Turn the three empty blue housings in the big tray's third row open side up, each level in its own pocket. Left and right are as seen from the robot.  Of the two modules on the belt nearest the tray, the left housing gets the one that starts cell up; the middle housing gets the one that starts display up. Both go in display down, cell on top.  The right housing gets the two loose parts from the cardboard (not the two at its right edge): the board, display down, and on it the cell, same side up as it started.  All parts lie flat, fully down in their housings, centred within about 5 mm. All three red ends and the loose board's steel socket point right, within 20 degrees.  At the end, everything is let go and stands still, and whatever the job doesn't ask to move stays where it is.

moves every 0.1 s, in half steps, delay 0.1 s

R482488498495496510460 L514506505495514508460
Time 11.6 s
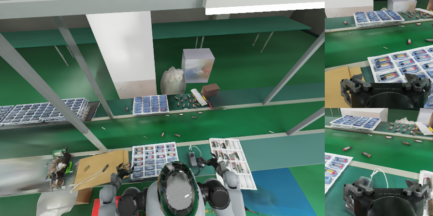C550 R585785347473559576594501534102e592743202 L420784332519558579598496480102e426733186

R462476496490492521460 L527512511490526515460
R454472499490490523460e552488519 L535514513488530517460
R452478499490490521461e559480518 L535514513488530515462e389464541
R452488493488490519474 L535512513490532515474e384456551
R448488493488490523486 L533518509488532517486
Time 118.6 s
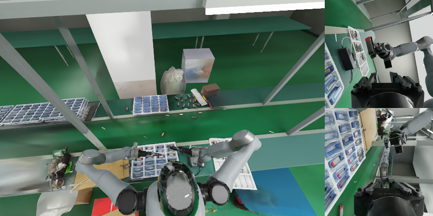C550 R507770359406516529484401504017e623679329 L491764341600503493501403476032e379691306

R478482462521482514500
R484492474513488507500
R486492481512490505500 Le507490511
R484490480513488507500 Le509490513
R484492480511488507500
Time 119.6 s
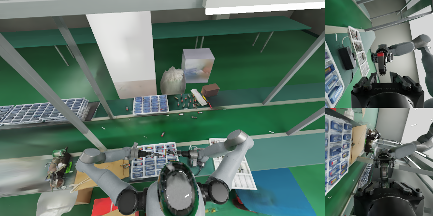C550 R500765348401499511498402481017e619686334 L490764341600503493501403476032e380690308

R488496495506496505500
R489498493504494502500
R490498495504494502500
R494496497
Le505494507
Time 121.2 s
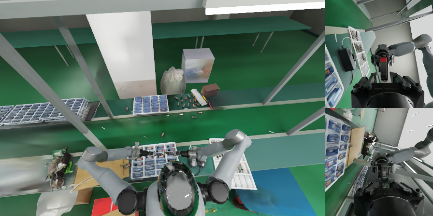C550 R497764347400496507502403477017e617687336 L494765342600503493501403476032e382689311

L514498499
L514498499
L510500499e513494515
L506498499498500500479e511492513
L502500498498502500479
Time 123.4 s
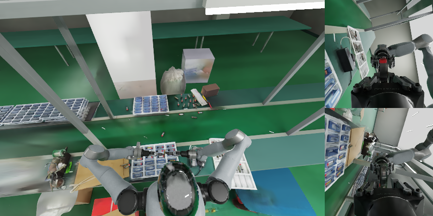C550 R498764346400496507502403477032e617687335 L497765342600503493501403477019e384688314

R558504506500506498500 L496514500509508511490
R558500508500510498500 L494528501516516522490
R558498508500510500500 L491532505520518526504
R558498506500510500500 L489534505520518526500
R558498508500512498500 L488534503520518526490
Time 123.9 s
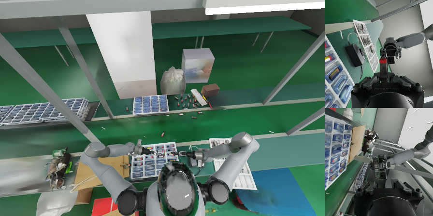C550 R511763347401496512501403477032e625685327 L496770341597519483512407465019e387683316

R556496507500512498500e543494448 L490534503520518526490
R556496505500510500500e542498446 L490532503520518526504
R558498508500510500500 L490532503520518526500
R558498508500510500500 L490532501518518524490
R558498508500510500500 L492534499518518524490
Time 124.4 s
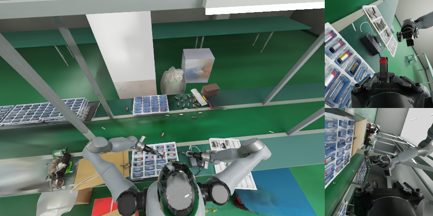C550 R525762347402496520499403477032e634683316 L493779342585545474525420445019e393674320

R548500507500510498500 L492534499520518526504
R535500508500508498500e525502454 L492530499520520526500
R518500504e519508466 L492532497518520526490
R508500505 L492534497518518526490e527478513
R504500504 L490532497518518526504e527480511
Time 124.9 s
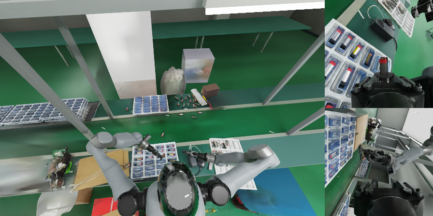C550 R533762348403496525498403477032e639682307 L490789343567569471531438428019e401666325

R504502502 L494528497520520524500
R502502504 L496530500520520524490
L496530498518520524490
L496530498518520524504
Re507506489 L496530498520518526500
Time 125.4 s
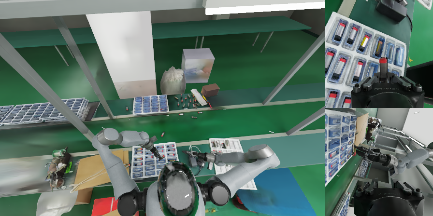C550 R533762348403497525498403477032e639683306 L487797344543587475530460413019e411661329

Re507508487 L494532495520518526490
L497530494518520524490
L496532496518520524504e570486521
L496530498516518524500e568490521
L494518495509512515490
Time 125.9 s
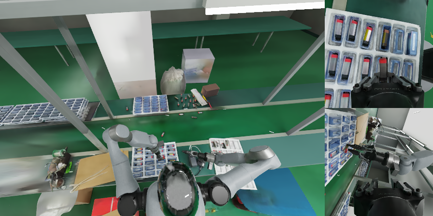C550 R533762349403497525497403477032e640683305 L486806345519597487521483404019e426656334

L500514496509510511490
L498518498511510513504
L503516490507510511500
L498514496505508511500
L500510498503504508490
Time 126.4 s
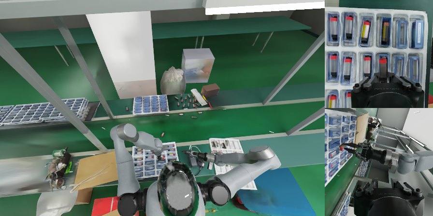C550 R533762349403497525497403477032e640684305 L485810345506600494513493401019e436656336

Re505506488 L502510498505504507490e511510507
Re505506488 L500512500507506507504e513512507
L503512494505508507500
L501506494502504504500
L500502496500500502490
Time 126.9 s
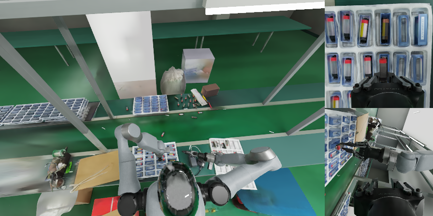C550 R533762349403497525497403477032e641684303 L485812345500600499509499400019e440658338

hold
L502502498500500500504
hold
hold
L500500500500500500490
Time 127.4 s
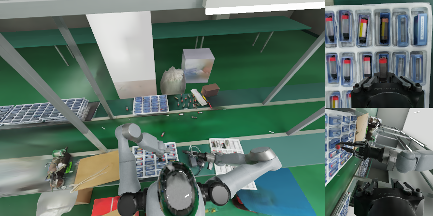C550 R533762349403497525497403477032e641684303 L485813345499600499509499400019e441658338

L500500500500500500504
L500504498
L502508498500500500490
L502510498
L500508500500500500504
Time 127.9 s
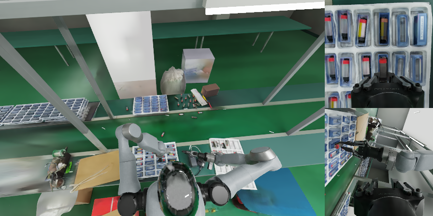C550 R533762349403497525497403477032e641684303 L485814344499600499509499400019e441659338

L500506500
L500508502
L498508502500500500490
L498508502e490512503
L498504502500500500514e490510503
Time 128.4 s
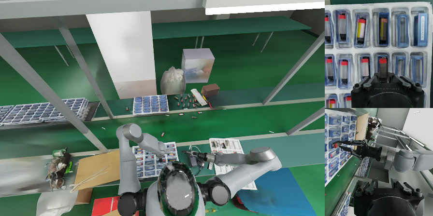C550 R533762349403497525497403477032e641684303 L485815344499600499509499400019e442661339

L500500500
hold
L500500500500500500494
L500500500500500500491
L500500500500500500493
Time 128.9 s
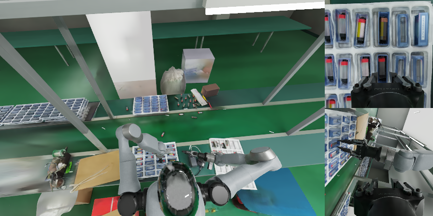C550 R533762349403497525497403477032e641684303 L485816344499600499509499400026e441662339

hold
L500500500500500500494
L500500500500500500495
hold
hold
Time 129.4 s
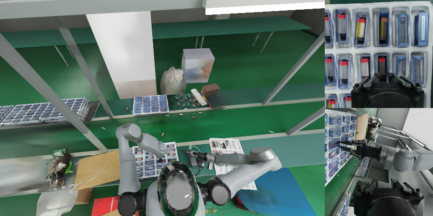C550 R533762349403497525497403477032e641684303 L485816344499600499509499400018e441661339

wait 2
L500492500
L500484500
L500488500
L500496500
hold
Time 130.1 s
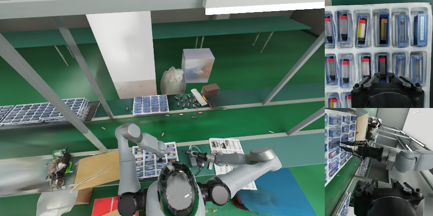C550 R533762349403497525497403477032e641684303 L485814344499600499509499400018e440660339

hold
hold
L501480512502516502512
L502460522504530502512
L502460540506534503508
L499470546506536505500
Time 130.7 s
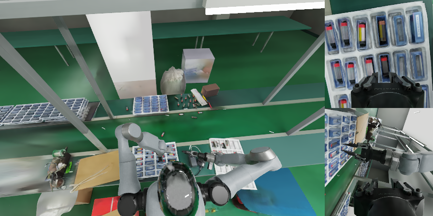C550 R533762349403497525497403477032e641684303 L486809347498600501494500400028e442656337

L501478554508534505500
L502480559508534505500e494498499
L500486558506534505500e481510504
L506488557504532500500
L506490557506534503500
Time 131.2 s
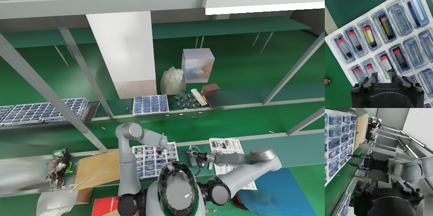C550 R533762349403497525497403477032e641684303 L486804361496600507462504408028e444653336

L502490562508534505500e489514505
L502494560506534505500e475524510
L506496557504532500500
L508496557506534503500
L500498560508536505500e485524511
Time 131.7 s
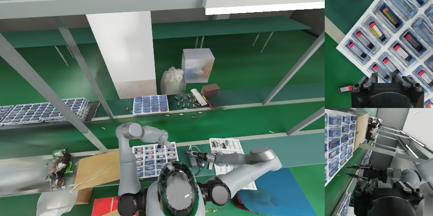C550 R533762349403497525497403477032e641684303 L487802376496599513434507426028e443655337

L500500560506536505500e471534513
L504504557504532502500
L508502559506534503500
L504504561506534503500e483532510
L500508558506534503500e471544513
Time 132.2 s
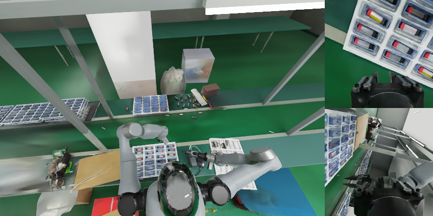C550 R533762349403497525497403477032e641684303 L488802391498598519412507453028e442660339

L504508557504532502500
L508508557506534503500
L504510561508534503500e485542511
L499518556506534505500e475554512
L503520555504532502500
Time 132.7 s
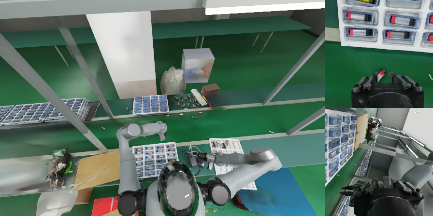C550 R533762349403497525497403477032e641684303 L489805406501597524401505485028e439670342

L507518555504534502500
L503522555506534505500e497548510
L499530550506532505500e491556509
L504532541504528500500
L501520530504518500500
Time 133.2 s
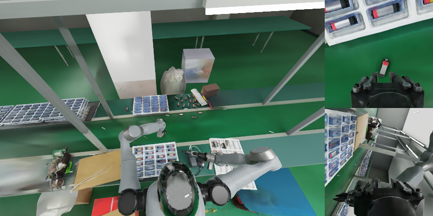C550 R533762349403497525497403477032e641684303 L490811419507596527401502517028e438681344

L498520520504516502500
L499524514502518502500e498530502
L499526510500516502500e496532502
L501520510502512500500
L499512510502508500500
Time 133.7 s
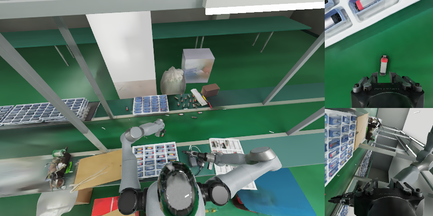C550 R533762349403497525497403477032e641684303 L491817423510596528405501532028e438688345

L500512504502508502500
L498514502502508502500
L502514500500508500500
L498514500500508502500
L498512502502506502500
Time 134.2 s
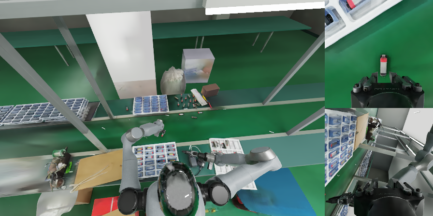C550 R533762349403497525497403477032e641684303 L491819424512595528408500539028e439690345

L500508500
L500504498
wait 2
L500506500
L500510502
L500512502
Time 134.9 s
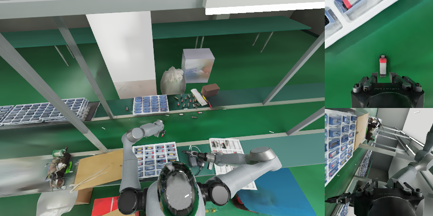C550 R533762349403497525497403477032e641684303 L491821425512595528409499541028e440691346

L500512502
L500512502
L500510502
L498510502
L500512502
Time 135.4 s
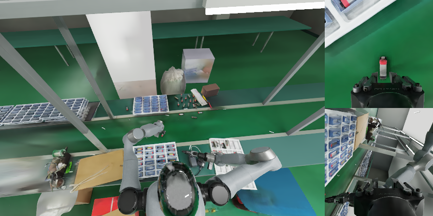C550 R533762349403497525497403477032e641684303 L491824425512595528409499541028e441693346

L500512500
L500512500
L498512502
L500512500
L500506500
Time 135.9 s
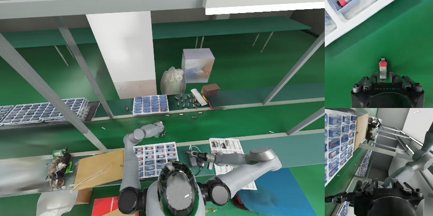C550 R533762349403497525497403477032e641684303 L491826425512595528409499541028e441695346

hold
hold
hold
L500500500500502500483
L500500500500502500483
L500500500500500500488
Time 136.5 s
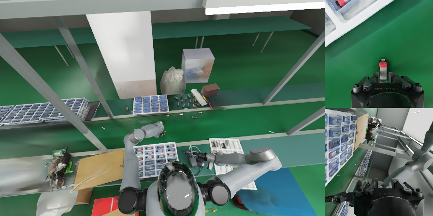C550 R533762349403497525497403477032e641684303 L491827425512595528409499541020e442695346

L500500500500500500495
L500500500500500500495
hold
L500488500500500500506
L500476500
L496458498498486500500
L497448492498472498500
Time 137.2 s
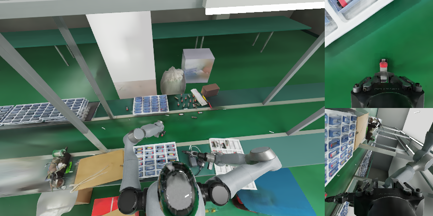C550 R533762349403497525497403477032e641684303 L491824425511595528408499539016e441693346

L498448482498470498500
L495454469496472498500
L492460461498472498500
L490462459498470498500
L489470451496470498500e457490490
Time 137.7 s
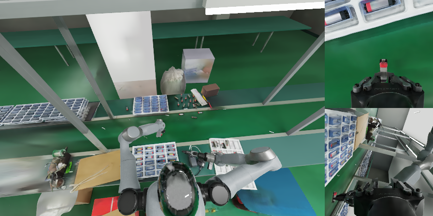C550 R533762349403497525497403477032e641684303 L487812420504596529401500511016e434685344

L489472451498470498500e455496488
L489480447496470496500
L491482445496472498500
L485480448498470498500
L487482446498470498500
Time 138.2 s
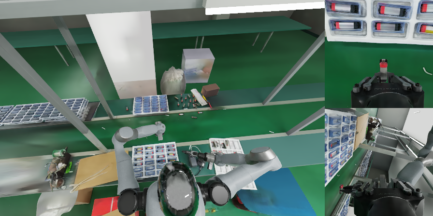C550 R533762349403497525497403477032e641684303 L482806407496596527402502482016e425682341

L483486446498470498500
L485488446498472498500e469504489
L483490446496472498500e469506489
L488494443496470498500
L485494444498470498500
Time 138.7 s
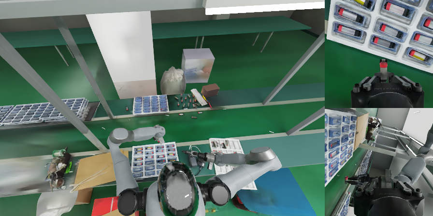C550 R533762349403497525497403477032e641684303 L476803394490597524411502454016e418681339

L485494446498470498500
L481494446498470498500
L483496446498470498500
L483498446496470498500
L485498446496470498500
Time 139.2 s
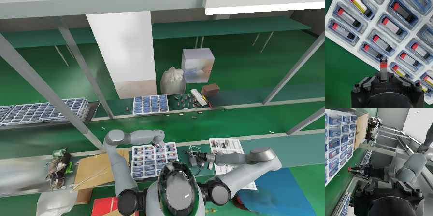C550 R533762349403497525497403477032e641684303 L471802380485597519429503430016e413681336

L481500446498470498500
L483502444498470498500
L483504444496470498500
L485504446496470498500
L468500459502470502500e598362502
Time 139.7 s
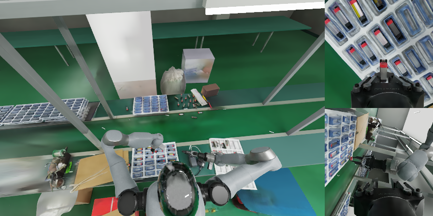C550 R533762349403497525497403477032e641684303 L468803365484598510453501412016e412676334

L462504456502470504500e577406494
L464508452500470504500
L475510449498470500500
L475512449498470500500e527474495
L478514454498474500500e526480499
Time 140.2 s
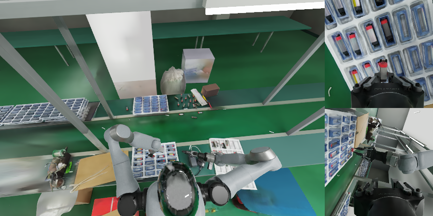C550 R533762349403497525497403477032e641684303 L461805352481598504481501402016e427656334

L485508472500486502500
L488510477498486500500
L492514477498484498500e518496502
L494514477498486500500e532490503
L491508485500490502500
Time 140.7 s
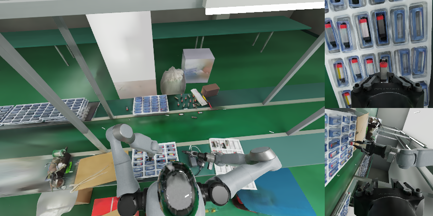C550 R533762349403497525497403477032e641684303 L459808344482598500498499400017e431654334

L493508487500492500500
L495510487500492500500e528492503
L497512492500492500500e538490504
L494510497500496500500
L494510497500494500500
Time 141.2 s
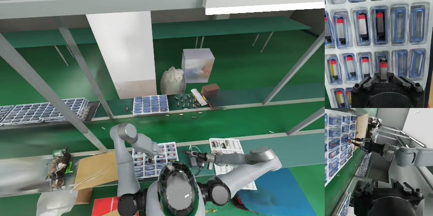C550 R533762349403497525497403477032e641684303 L458810342481598498505499400017e437653335

L498510496500494500500
L500506498e512500501
Le512496499
hold
hold
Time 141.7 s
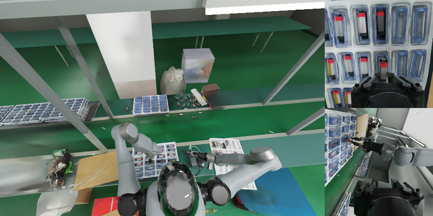C550 R533762349403497525497403477032e641684303 L457812341481598498508499400017e438654335

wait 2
L496502504
L493504507
L496506504
L500510500
L500512498
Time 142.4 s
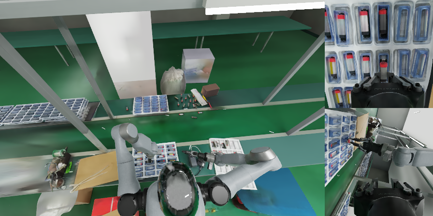C550 R533762349403497525497403477032e641684303 L456813342481598498508499400017e438654336

L500510500
L500510498
L500510498
L500508498498500500514
hold
